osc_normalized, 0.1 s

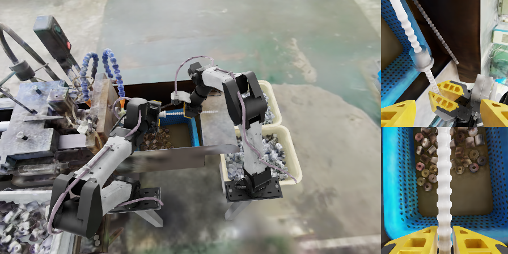R 344 1 73, -17 50 -85, 98 0 -19, 11. L 298 114 164, 72 -32 -61, 58 -20 79, 54. Camera -197 9 922, 49 -2 -87, -8 -100 -2

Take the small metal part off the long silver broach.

[0.000, 0.000, 0.000, 0.000, 0.000, 0.000, 1.00, 0.026, -0.013, -0.060, -0.031, -0.007, 0.033, -0.18]
